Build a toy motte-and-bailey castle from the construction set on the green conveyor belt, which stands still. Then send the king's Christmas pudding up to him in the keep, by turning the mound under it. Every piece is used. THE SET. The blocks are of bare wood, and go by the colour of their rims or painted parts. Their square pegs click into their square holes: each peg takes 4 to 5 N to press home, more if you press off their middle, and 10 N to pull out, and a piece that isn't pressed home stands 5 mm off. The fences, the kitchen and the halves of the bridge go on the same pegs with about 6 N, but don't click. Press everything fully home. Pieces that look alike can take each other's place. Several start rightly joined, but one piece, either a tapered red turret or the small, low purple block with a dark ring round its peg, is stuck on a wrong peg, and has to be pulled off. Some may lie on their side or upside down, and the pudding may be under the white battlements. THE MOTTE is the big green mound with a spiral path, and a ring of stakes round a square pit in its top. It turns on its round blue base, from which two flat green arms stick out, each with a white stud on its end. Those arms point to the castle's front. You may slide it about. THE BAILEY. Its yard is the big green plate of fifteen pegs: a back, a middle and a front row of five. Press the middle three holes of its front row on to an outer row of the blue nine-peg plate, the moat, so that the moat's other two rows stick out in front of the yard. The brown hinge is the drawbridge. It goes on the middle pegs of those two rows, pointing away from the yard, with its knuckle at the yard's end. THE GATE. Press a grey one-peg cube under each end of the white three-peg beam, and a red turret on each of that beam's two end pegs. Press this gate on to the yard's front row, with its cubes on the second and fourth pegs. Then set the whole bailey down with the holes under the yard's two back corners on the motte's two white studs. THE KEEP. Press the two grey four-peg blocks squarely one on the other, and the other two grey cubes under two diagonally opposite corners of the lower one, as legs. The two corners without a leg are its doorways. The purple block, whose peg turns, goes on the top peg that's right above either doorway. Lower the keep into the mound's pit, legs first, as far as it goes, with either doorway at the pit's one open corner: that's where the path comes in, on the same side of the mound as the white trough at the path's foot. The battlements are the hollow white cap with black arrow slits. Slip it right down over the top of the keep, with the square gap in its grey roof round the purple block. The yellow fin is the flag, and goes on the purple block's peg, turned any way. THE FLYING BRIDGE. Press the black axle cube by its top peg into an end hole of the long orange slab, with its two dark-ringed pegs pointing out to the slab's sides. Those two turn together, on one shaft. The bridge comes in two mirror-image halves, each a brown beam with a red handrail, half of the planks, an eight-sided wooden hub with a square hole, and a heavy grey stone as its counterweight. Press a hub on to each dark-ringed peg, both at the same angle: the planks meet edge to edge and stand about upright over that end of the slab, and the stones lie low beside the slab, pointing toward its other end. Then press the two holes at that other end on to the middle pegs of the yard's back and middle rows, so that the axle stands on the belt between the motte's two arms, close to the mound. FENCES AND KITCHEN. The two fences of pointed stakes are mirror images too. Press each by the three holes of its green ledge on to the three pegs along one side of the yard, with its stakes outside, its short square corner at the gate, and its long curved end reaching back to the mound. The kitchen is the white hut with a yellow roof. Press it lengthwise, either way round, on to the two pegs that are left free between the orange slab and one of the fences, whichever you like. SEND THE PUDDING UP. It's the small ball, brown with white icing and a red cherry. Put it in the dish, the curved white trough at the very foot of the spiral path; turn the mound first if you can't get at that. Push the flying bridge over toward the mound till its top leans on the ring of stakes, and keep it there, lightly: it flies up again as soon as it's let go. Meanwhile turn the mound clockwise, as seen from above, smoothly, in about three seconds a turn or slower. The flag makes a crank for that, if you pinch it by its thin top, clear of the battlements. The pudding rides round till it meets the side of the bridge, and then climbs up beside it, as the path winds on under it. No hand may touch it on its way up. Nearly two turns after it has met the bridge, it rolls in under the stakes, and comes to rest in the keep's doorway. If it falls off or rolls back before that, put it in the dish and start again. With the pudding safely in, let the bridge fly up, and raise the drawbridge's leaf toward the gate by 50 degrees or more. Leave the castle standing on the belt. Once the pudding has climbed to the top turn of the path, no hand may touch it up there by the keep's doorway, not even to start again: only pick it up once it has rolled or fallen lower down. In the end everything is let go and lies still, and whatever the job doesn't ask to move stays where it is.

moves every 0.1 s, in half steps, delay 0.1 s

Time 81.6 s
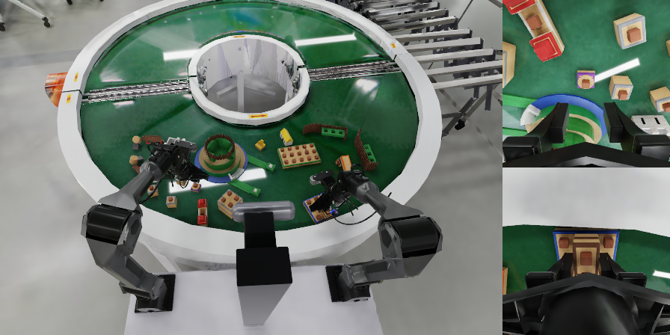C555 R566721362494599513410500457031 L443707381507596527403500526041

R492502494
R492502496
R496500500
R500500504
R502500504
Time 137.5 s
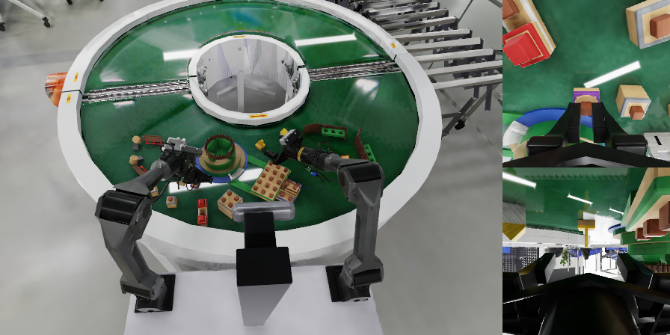C555 R520713428431538561434502424084 L444718386507596526404499527012

L572414468498522500490
L582426459498526500490
L581440457498524500490
L575450456498524500490
L560462461498518500490
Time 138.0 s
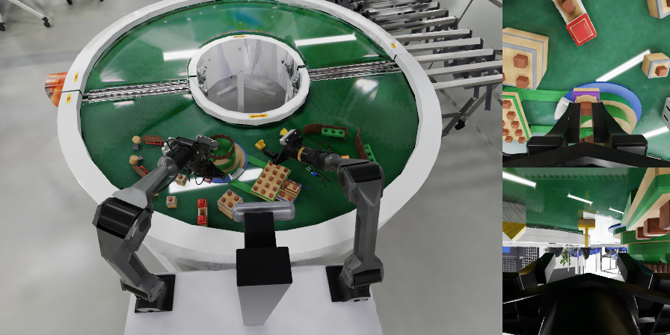C555 R520713428431537561434502424084 L460703382511596525409499542012

L558470459498518500490
L557474457498518500490
L554478459498518500490
L538482468498514500490
L523500479498508500490
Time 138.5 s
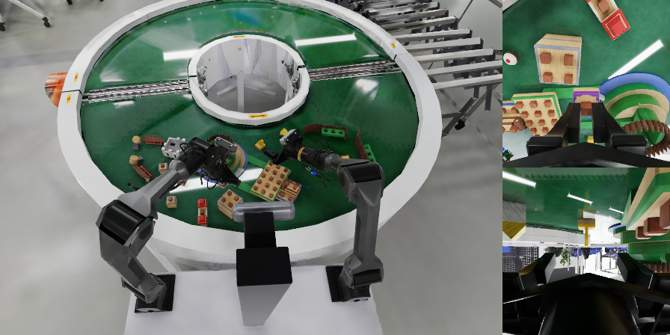C555 R520713428430537561435502424084 L474698375514596522417499556012

L513512485
L509520486500502500490
L507524488498502500490
L505524490
L504520492498502500490
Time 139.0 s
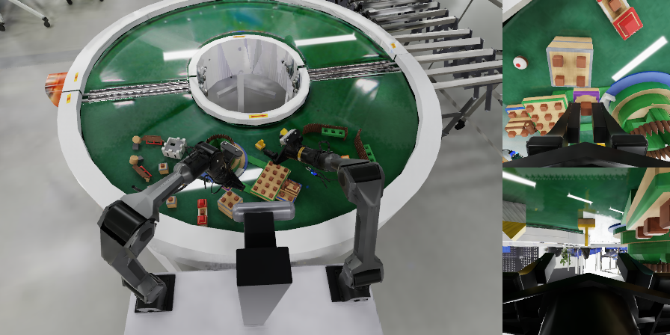C555 R520713428430537561435502424084 L477700373515596522418499558012

L504524492
L504524492
L504524492498502500490
L502518492
L500514494
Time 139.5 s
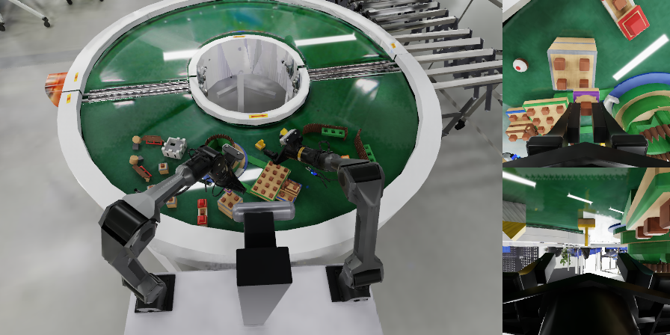C555 R520713428430537561435502424084 L478703372515596523419499559012

L498510494
L498510494
L498510494
L498508494
L498510494
L498510494
L498510494
L498510494
L498510494
L498508494
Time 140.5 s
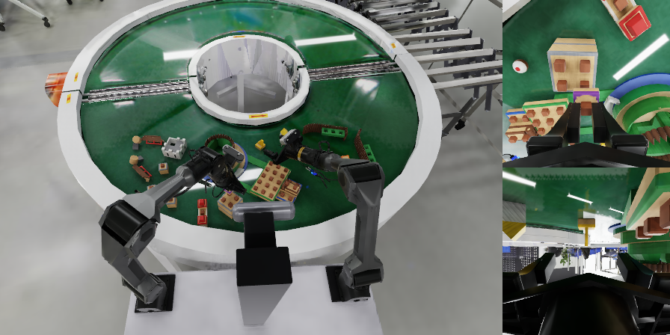C555 R520713428430537561435502424084 L478704372515596522419499559012

L500504496
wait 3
L500506498
L502512496
L502510498
L502506498
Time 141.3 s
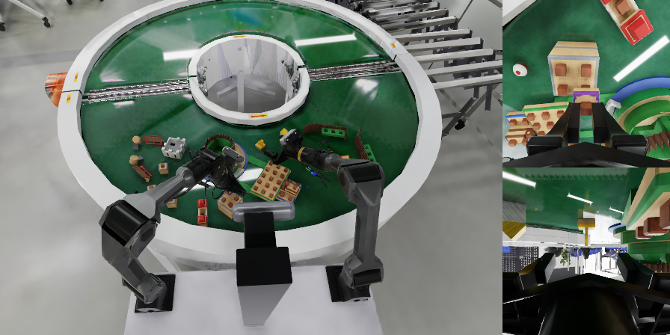C555 R520713428430537561435502424084 L478705371515596522419500559012

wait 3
L500500500
L498502500
L498504500
L498506500
L498506500
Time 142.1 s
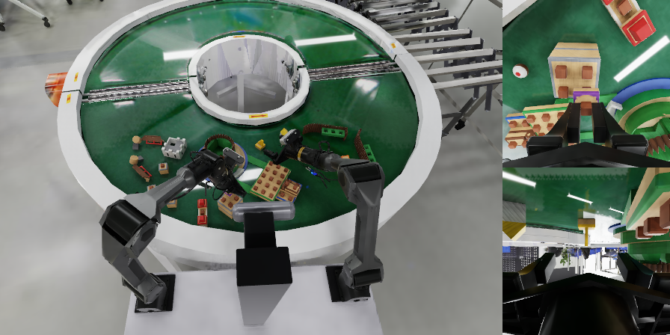C555 R520713428430537561435502424084 L478706371515596522419500559012

L498506500
L498506500
L498506500
L498504498
L498504494
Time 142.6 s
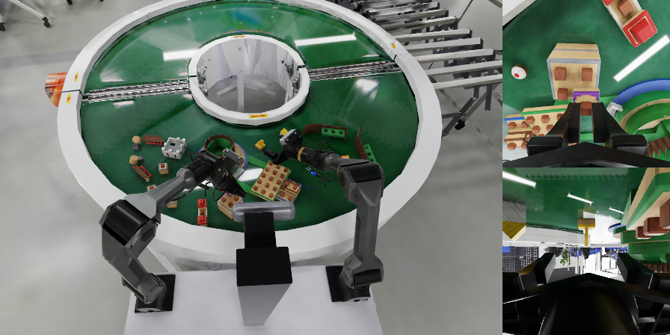C555 R520713428430537561435502424084 L478707371516596522419500559012

L498502496
L498500496
L498498502
L496498506
L496498506
L498498504
